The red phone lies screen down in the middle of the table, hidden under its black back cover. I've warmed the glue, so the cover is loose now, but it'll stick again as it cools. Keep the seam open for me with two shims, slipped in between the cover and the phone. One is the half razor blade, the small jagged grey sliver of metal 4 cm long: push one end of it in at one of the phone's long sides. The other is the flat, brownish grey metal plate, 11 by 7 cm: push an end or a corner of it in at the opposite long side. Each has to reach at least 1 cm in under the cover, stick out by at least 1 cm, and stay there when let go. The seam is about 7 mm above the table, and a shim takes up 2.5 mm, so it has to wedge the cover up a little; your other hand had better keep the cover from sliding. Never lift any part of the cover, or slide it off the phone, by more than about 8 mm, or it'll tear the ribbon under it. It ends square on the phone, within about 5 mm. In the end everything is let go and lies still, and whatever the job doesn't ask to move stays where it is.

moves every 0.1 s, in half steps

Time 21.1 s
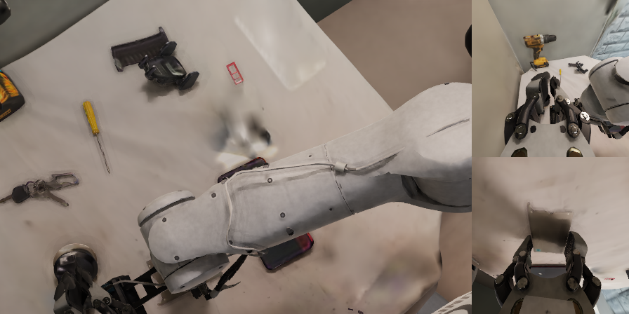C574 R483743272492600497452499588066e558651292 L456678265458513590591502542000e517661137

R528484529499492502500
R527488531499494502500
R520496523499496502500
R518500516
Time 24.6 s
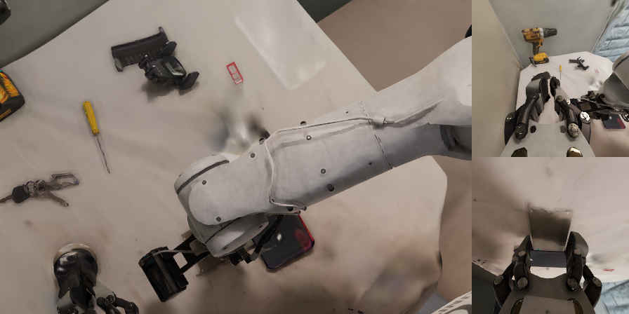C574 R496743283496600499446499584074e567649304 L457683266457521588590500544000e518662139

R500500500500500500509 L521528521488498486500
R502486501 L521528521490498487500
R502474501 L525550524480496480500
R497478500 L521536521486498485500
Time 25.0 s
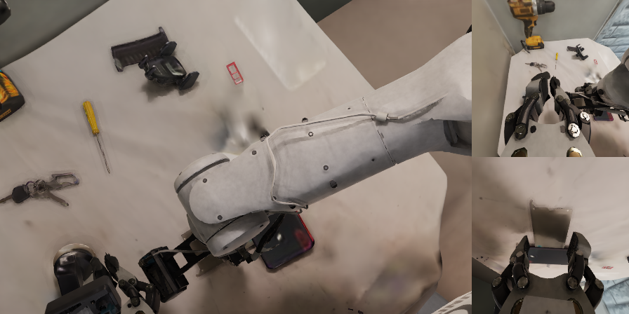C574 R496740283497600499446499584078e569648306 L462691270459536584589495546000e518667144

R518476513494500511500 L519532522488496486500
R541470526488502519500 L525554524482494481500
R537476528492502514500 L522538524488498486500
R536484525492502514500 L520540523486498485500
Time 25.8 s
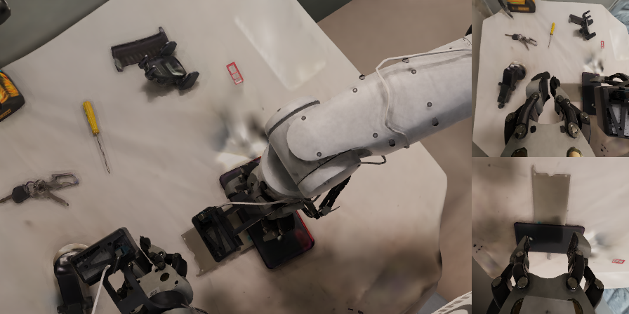C574 R510734291473595485448499586078e597645320 L470711277466563570584487553000e518676159

R545502527491502516500 L523556523485498484500
R543504523491502516500 L521556521488498486500
R544506521490502517500 L520562520488496486500
R546510522489502514500 L520562517488496486500
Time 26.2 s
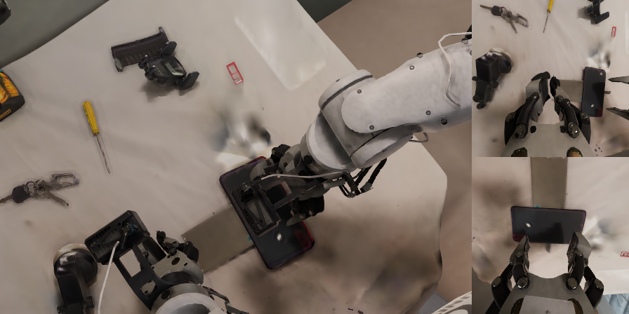C574 R518734296461589479450498586078e612645322 L474723281471573562581484556000e518679166

R530508513494502508500 L512538514492498491500
R522510511496502505500 L508532509496500495500
R517512508495500506500 L507532508498500496500
R522516511495500506500 L508534503
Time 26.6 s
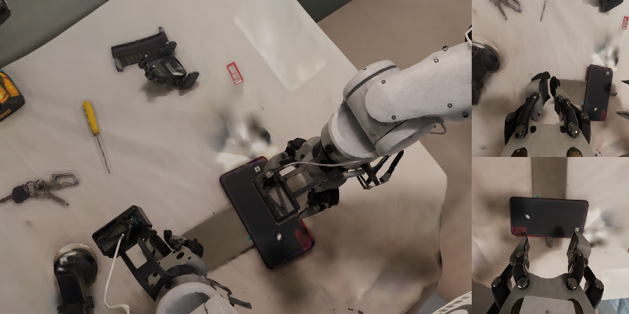C574 R522736298455586476450499587078e619645321 L475730282473576560580483557000e518680170

R518516509 L504524505497500498500
R515514506498502503500 L505522504
R511510506 L504516505
R512510507499500502500 L505516504500498497500
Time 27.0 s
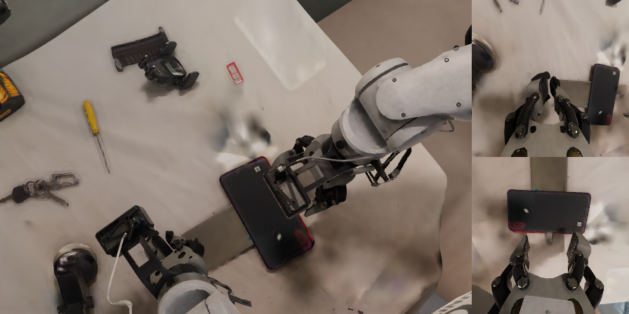C574 R524738300453584474451499587078e622645321 L476734282474577559580483558000e518681171

R509508504498500503500 L505514504
R511508506 L505514504
R511508506499500502500 L502514504500500497500
R508506503e509508494 L502508504
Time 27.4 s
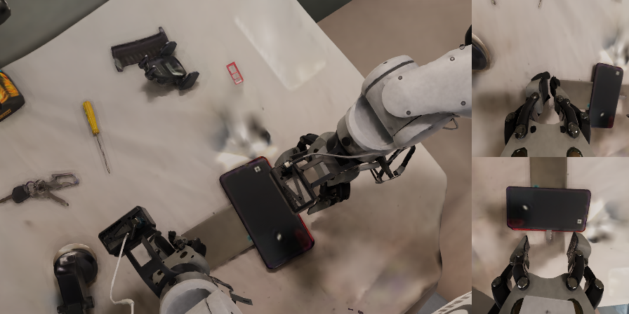C574 R525739301451583473451499587078e623645320 L476737283475577558580483558000e518681172

R506506502
hold
hold
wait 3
R501508498500502500500 L504510501
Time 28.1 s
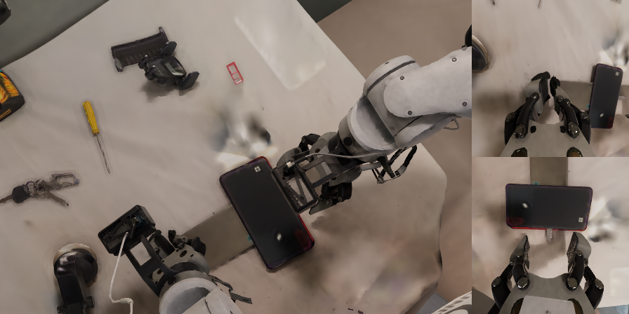C574 R526739301451583473451499587078e624646320 L476737283475577558580482558000e518681172

R501516498 L506522502
R498518496 L506524502
R495514494 L508518503
R495508494 L506510505
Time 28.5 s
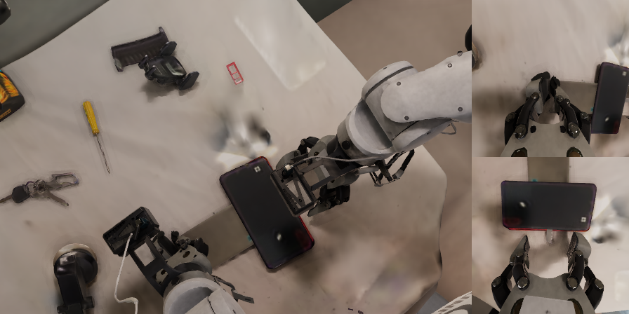C574 R526742300451583474452499588078e623647319 L477741283475577558579482558000e519681173

R494502495 L508506506
R495500496 L509506504
R495500496 L512506504
R495500496 L515506504
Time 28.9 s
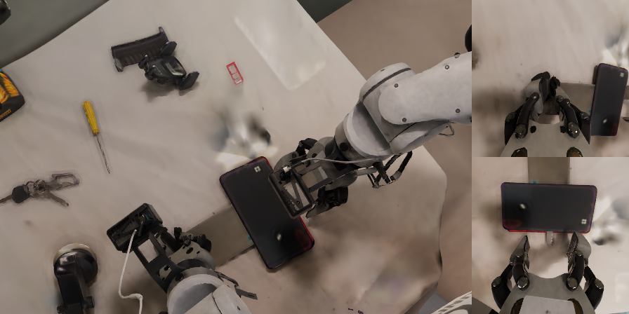C574 R525742300451583474452499588078e623648319 L478741285475577559580482558000e519681174

R495500496 L519506505
L514506501
L513506502
L515506504
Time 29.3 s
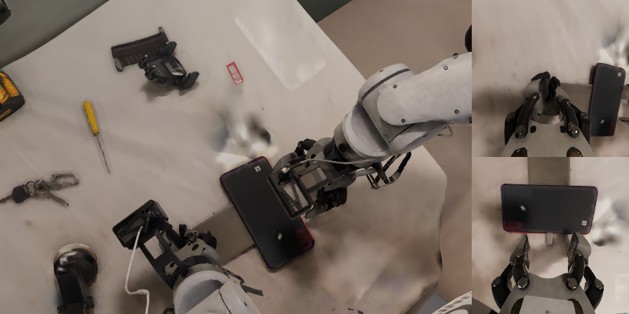C574 R525742300451583474452499588078e622648319 L480741286474577559579482558000e520681174

L516506502
L514506501
L514506501
L512504501
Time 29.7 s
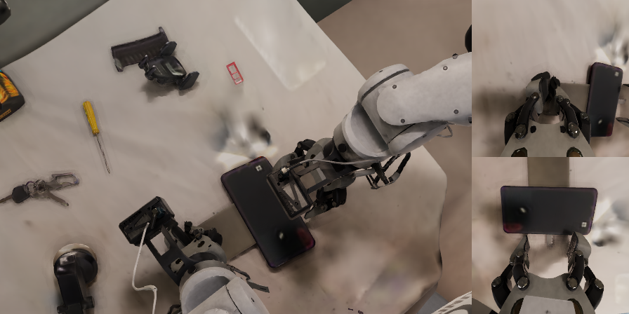C574 R524742300451583474452499588078e622648319 L482741287475577559580482558000e521681175

L508502499
L504502498
L504502498
L502502497
L502502497
L502502497
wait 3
R505496504 L495500496
R509492504 L492496494
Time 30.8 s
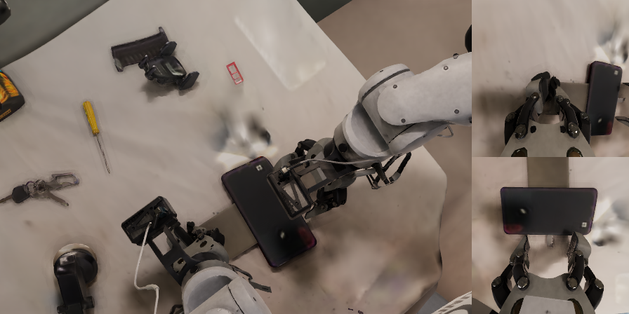C574 R525742300451583474452499588078e624647319 L483741287475577558580482558000e521681175

R531466519 L484474491
R548440529 L477450490
R555442540 L473442492
R551456536 L475450493
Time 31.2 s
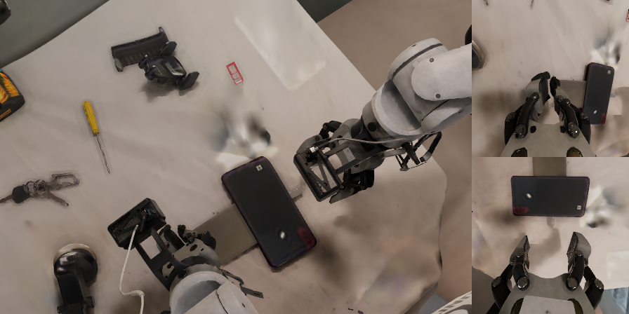C574 R534733305451583473452500588078e633641319 L480734284476578558579482558000e520681173

R544470531 L479460494
R524482518 L487474498
R521486516 L487480498
R524488515 L486482495
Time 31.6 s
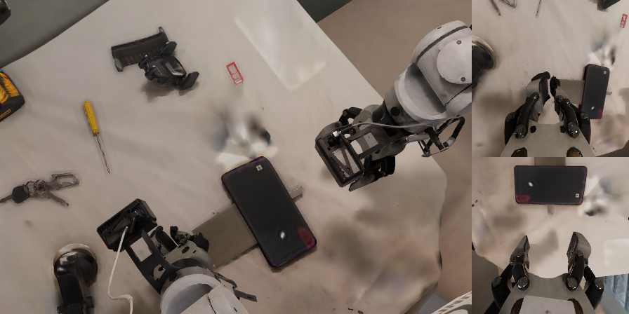C574 R541730308451583473452500588078e639637318 L477729283475578558580482558000e519681172

R524490518 L485480496
R519490515 L488482499
R514492511 L490484500
R513492510 L490486500
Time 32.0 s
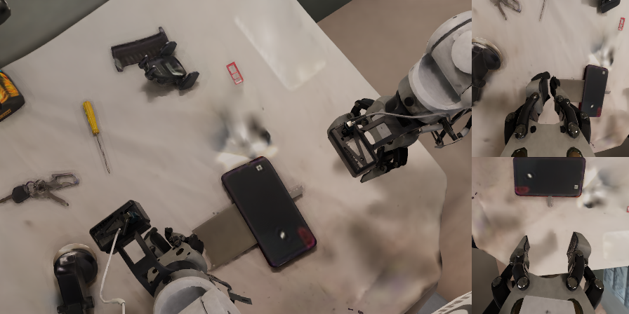C574 R545729311451583474452500588078e642636317 L476727282475578558579482558000e518681171

R512492507 L490488500
R511494508 L490488500
R511494508 L490488500
R510494507 L492488501
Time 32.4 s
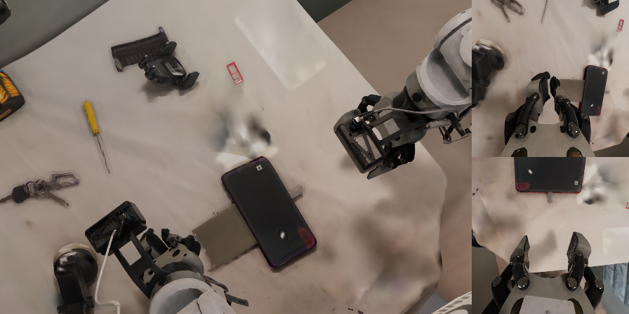C574 R547728312451583474452500588078e644635316 L475725282475578558579482558000e517681171

R504496505 L493490502
R500496503 L495492504
Re504506495 L496494502
Re504508495 L496494502
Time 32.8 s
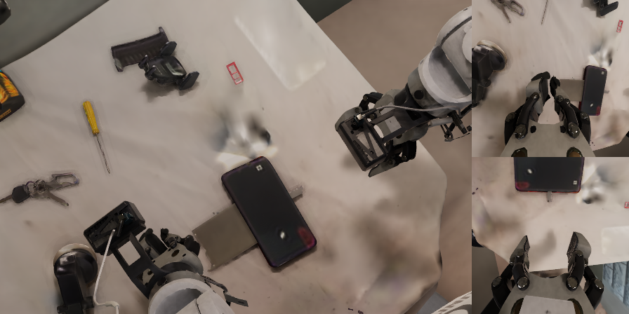C574 R547727313451583474452499588078e645635316 L475725282475578558579482558000e517681171

L496496502
L496498502
hold
hold
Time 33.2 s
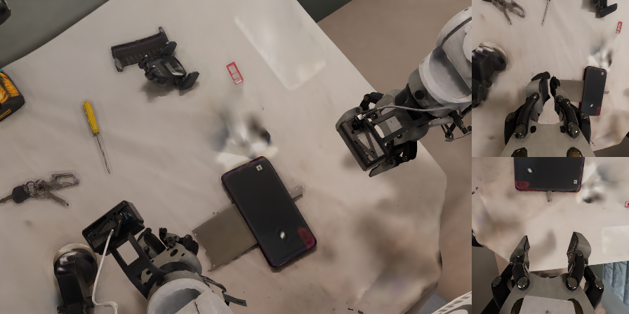C574 R547728313451583474452499588078e645635315 L474724282475577558580482558000e517681171

hold
hold
hold
hold
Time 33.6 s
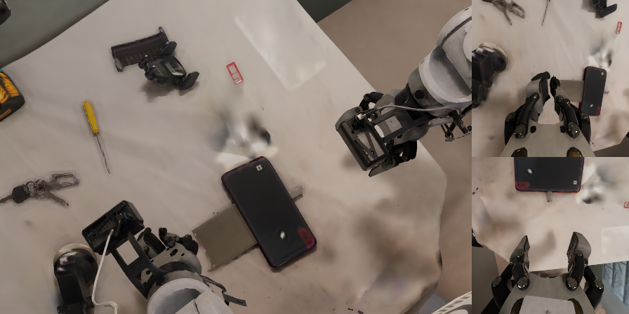C574 R547727313451583474452499588078e645635315 L474724282475577558580482558000e517681171

hold
hold
hold
hold
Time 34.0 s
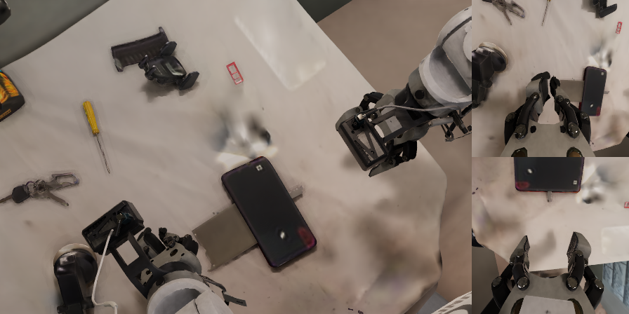C574 R547727313451583474452499588078e645635315 L474724282475577558580482558000e517681171

hold
hold
hold
hold
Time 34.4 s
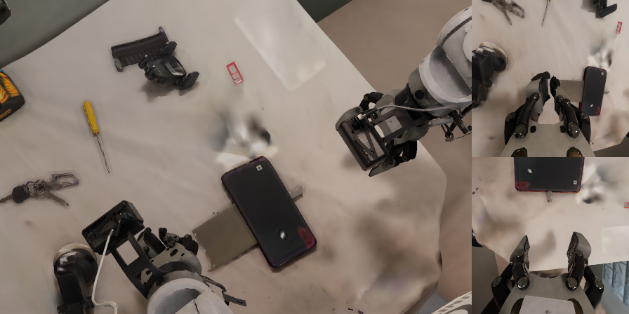C574 R547727313451583474452499588078e645635315 L474724282475577558580482558000e517681171

hold
hold
hold
hold
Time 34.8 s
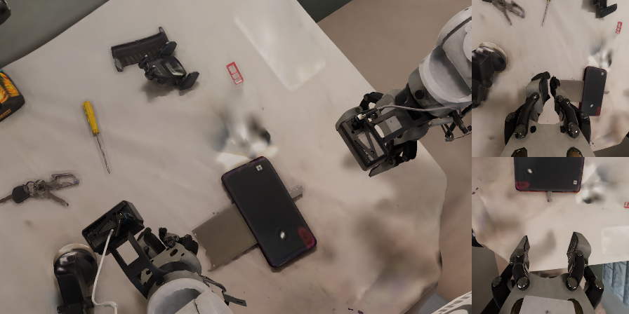C574 R547727313451583474452499588078e645635315 L474724282475577558580482558000e517681171

done
